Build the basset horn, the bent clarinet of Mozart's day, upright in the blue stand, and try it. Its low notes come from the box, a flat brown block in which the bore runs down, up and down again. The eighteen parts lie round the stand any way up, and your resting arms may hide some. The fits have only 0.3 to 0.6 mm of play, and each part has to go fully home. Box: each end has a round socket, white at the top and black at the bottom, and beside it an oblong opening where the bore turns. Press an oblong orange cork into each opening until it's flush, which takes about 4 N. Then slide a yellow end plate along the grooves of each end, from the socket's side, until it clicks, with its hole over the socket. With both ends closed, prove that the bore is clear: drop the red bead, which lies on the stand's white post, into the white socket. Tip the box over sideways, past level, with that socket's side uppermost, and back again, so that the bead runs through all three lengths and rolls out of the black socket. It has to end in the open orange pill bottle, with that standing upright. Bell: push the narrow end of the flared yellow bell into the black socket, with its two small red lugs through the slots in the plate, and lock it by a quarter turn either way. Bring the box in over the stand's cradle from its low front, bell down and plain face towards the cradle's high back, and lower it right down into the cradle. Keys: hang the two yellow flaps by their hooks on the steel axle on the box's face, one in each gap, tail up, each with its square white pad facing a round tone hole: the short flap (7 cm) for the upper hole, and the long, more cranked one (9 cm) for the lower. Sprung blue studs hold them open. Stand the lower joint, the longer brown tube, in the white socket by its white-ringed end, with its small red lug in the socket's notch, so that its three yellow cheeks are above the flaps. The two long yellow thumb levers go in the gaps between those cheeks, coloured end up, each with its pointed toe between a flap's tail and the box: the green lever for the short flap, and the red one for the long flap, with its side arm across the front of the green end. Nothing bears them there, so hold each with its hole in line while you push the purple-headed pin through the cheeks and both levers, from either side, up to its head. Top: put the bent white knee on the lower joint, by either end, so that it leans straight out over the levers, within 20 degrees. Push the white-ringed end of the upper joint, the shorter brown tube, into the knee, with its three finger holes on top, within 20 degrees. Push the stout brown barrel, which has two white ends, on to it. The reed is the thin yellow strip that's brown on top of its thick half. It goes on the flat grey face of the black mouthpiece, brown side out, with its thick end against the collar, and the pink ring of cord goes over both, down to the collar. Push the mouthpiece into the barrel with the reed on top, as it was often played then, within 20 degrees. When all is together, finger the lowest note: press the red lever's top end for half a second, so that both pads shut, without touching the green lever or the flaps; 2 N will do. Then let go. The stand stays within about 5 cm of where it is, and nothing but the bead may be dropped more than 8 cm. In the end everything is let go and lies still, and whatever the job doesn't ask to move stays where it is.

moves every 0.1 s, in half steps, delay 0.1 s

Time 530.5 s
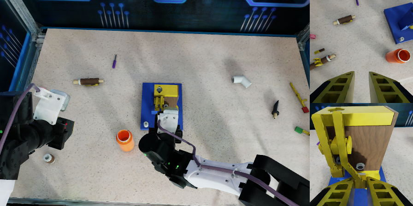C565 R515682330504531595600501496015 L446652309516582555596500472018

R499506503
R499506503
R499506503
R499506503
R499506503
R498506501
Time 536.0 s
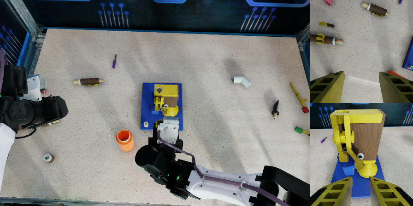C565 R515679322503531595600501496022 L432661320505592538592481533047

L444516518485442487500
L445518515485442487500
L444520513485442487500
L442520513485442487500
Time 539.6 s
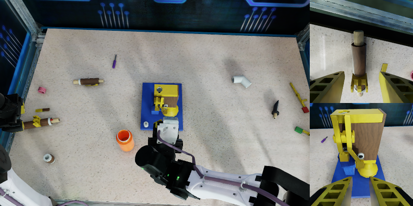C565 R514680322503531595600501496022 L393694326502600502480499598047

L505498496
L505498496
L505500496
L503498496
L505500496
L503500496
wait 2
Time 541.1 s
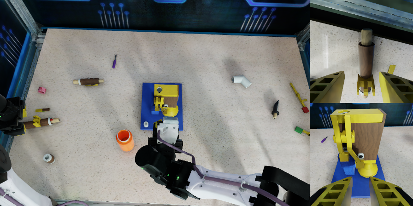C565 R514680322503531595600501496022 L394696323504600498480503598047

L495514518504500505500
L496516520504500505500
L498520519504500505500
L498518519504500505500
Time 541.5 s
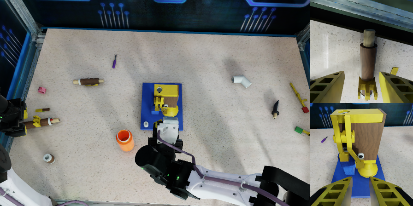C565 R514680322503531595600501496022 L395697323504600497479504598047

L498512519504502505500
L497508521507502505500
L496506520507502505500
L498506519506502504500
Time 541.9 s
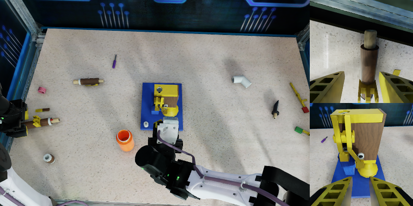C565 R514680322503531595600501496022 L395699323504600497479504598047

L496502520506502504500
L498502519506502504500
L497502512
L497502508
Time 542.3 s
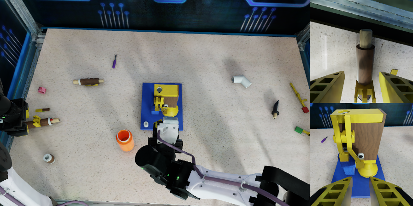C565 R514680322503531595600501496022 L395699324503600499480502598047

hold
hold
hold
hold
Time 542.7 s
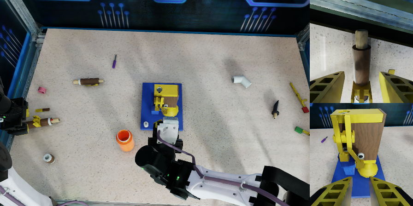C565 R514680322503531595600501496022 L394699325502600500480500598047

hold
L502508499
L502514499
L502516499
L502518499
L501518502
L501516502
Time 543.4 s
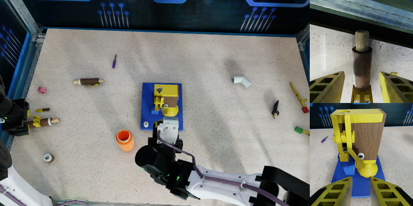C565 R514680322503531595600501496022 L394701325502600500480501598047

L503518501
L502518499
L502514499
L503508501
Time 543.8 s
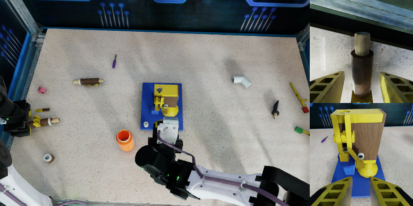C565 R514680322503531595600501496022 L394704325502600500479501598047

hold
hold
hold
hold
L502502499497500499460
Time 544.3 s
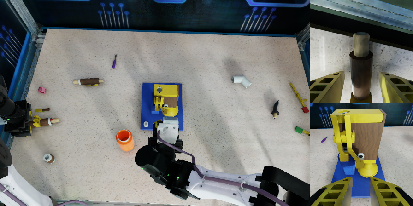C565 R514680322503531595600501496022 L394704325502600500480500598047

L501502497497500499460
L499500498497500499473
L501500497497500499475
L499500498497500499475
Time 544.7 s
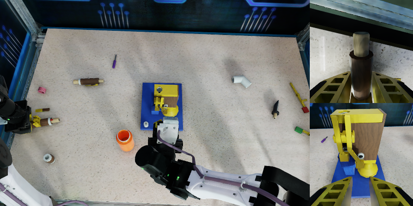C565 R514680322503531595600501496022 L395705325502600500480501598025

L499500498497500499475
hold
hold
hold
hold
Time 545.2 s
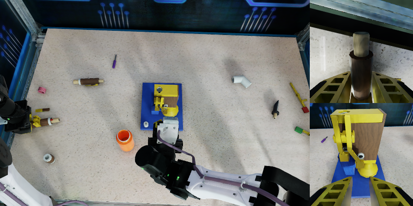C565 R514680322503531595600501496022 L395705325502600499480501598025

hold
hold
R523486507495498504500 L498470501502500499490
R546472509490494511500 L496440502
R556466511488492512500 L496428502504502500490
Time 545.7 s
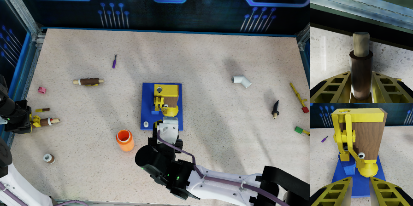C565 R514679322502532595600502498022 L395704325503600498480503598025

R577462512486488518500 L502426523511512508490
R579474508485480519500 L513432536514524515490
R570492502483478515500 L512434539515526517490
R559494503486472518500 L518428556522536523490
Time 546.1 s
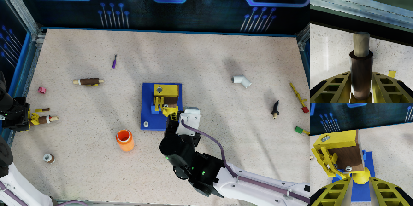C565 R526671325494537593599515500022 L395700327501600496483504599025

R546494504488464521500 L518422565526540527490
R543496506494458525500 L520416575531546532490
R528484508500454529500 L520412588536548534490
R507476514511450532500 L522408596541548534490
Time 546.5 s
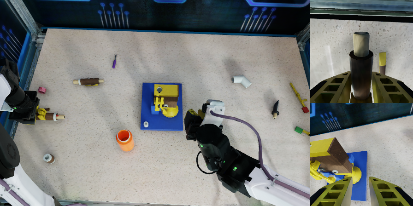C565 R538670327481542589596526508022 L401697332493600499502501600025

R493468519518446533500 L523406598542548536490
R488472530528446531500 L526402601544548536490
R484474536535444527500 L531396601546548536490
R478488537537448522500 L537390600548546535490
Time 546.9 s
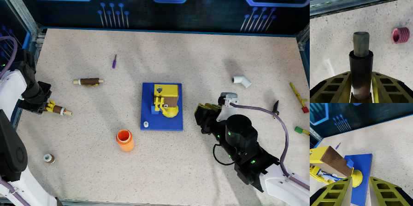C565 R543669333461536585589540524022 L408694341483598509526495596025

R480498532537452518500 L541386598548546535490
R477482513536464514500 L525398579543534528490
R480466501531474509500 L527396576543532528490
R484456490528482507500 L533390577544532528490
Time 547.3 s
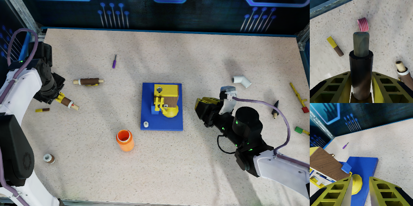C565 R542675339445527579580544540022 L416689350476595522546491588025

R491464491524488504500 L527394569543528524490
R496474491519490502500 L541388571545530525490
R498480492516492501500 L548382572548532526490
R501486493512494501500 L541386567546528522490
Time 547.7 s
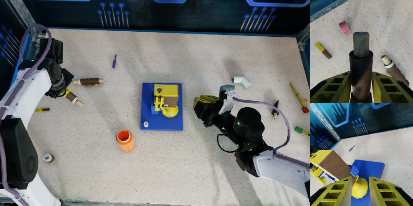C565 R540671339441521578577543547022 L422685355471590532559491580025

R503488496510498502500 L549382565548530521490
R502490499507500501500 L552380562549530523490
R501492502 L547384555546526522490
L559382554548528521490
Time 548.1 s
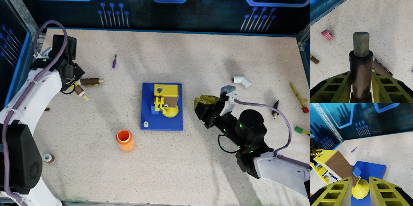C565 R540670338439517577576541550022 L431679361469584544571489570025

L561382548548528521490
L555384545547526520490
L561380539549526519490
L566376535551526518490
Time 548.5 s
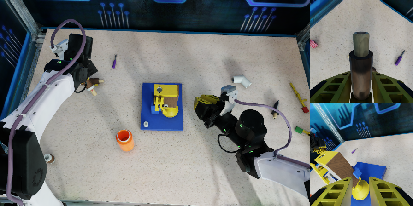C565 R540669338439517578576541551022 L441674366469577556581491557025

L565376533550524516490
L571372528552524515490
L572368525553524514490
L570368522553524514490
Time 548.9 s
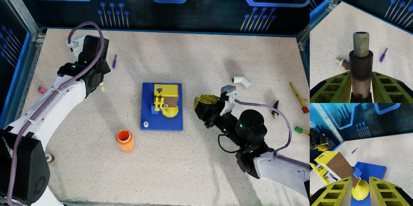C565 R540669338439517578576541551022 L452668368472569567589493545025

L574364515554522512490
L574362511556520511490
L575358504555520509490
L551370504549514505490
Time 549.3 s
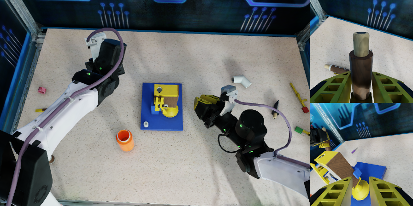C565 R540669338439517578576541551022 L465663368476559577595497532025

L548368499550512503490
L552368493552514502490
L564364485554516501490
L554370487547514497490
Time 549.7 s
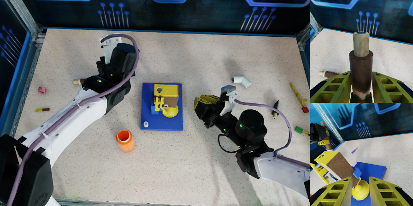C565 R540669338439517578576541551022 L474658367479550584597501523025

L552366484549512496490
L551364478551510495490
L558360468553512495490
L547370473548510490490
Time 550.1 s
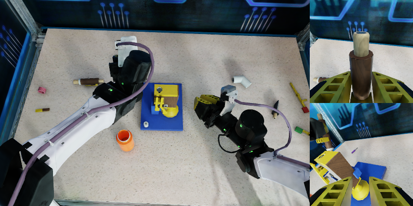C565 R540669338439517578576541551022 L485653365485541590599505515025

L544368468548510488490
L539366461549508487490
L547362451550510489490
L538370459547508486490
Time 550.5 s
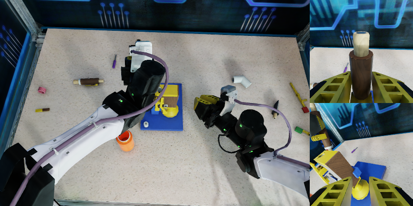C565 R540669338439517577576541551022 L494648360490532594599507508025

L536368454545508483490
L530370448545506483490
L532370438545508483490
L523376447541506480490
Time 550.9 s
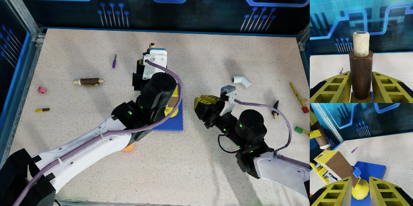C565 R540670338439517577576541551022 L503643354496522597599510502025

L516382450541506478490
L518388449538508473490
L524392444537510471490
L527392445534512470490
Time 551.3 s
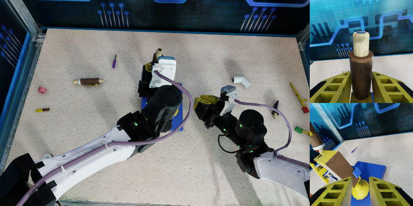C565 R540670338439517577576541551022 L506641349494515599599515503025

L523396456533514467490
L522406463530516466490
L521416470527518465490
L520422473525518464490
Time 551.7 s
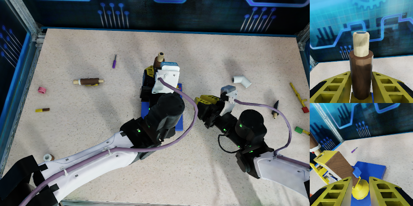C565 R540670338439517577576541551022 L507640346492511599598517506025

L520426473525518464490
L523434474524520466490
L524440475522520467490
L524440475520520468490
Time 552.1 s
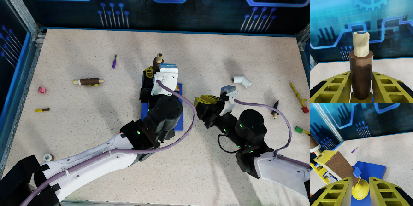C565 R540670338439517577576541551022 L506640345491508599599514507025

L526438476519520471490
L527436478519520471490
L527436478519520471490
L527438478519520471490
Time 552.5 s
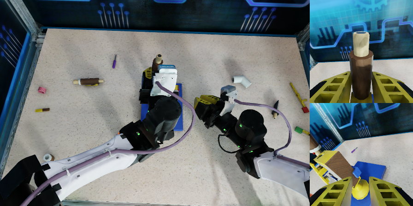C565 R540670338439517577576541551022 L506640345491508599599514508025

L527436478519522471490
L527438478517520472490
L527438483516520474490
L528444489515518475490
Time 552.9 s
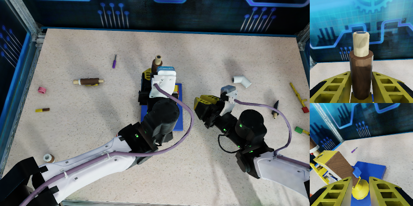C565 R540670338439517577576541551022 L506639344493507600599512507025

L525450492516516477490
L526456494514516478490
L526456494514516478490
L524456495514514478490
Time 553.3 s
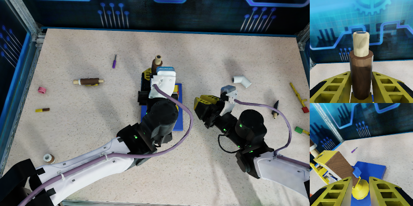C565 R540670338439517577576541551022 L506638343494506600599511506025

L524458495514514478490
L524458495512514479490
L525458497512514479490
L525458497512514479490
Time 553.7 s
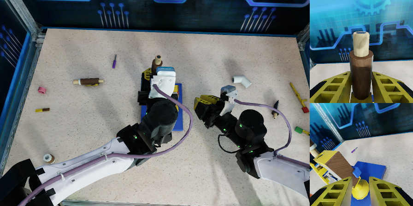C565 R540670338439517577576541551022 L506638343494506600599511506025

L525458497512514479490
L525458497512514479490
L525458497512514479490
L525458497512514479490
L500500500500500500490
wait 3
L494496501
L486494502
L483482502
L484472503
L486464502504500494490
L474462506507496492490
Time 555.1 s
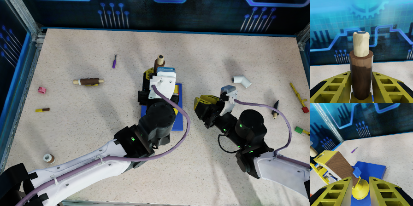C565 R540670338439517577576541551022 L509635341502504600600507497025

L468470513507492492490
L473476513509490491490
L470490517505484497490
L471504518502480504490
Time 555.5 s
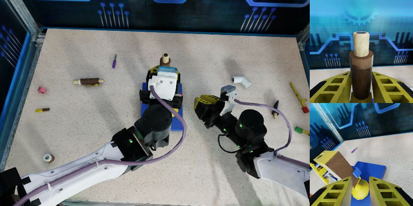C565 R540669338439517577576541551022 L512629339511499599599498489025

L468516522499478507490
L470522525497476508490
L469530528496474511490
L470538530494474512490
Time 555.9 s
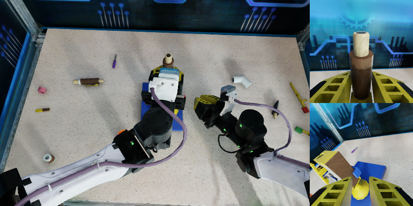C565 R540669338439517577576541551022 L514627338514496599599495486025

L467544533495474513490
L463546533494472514490
L458542533494472514490
L458542533494472514490
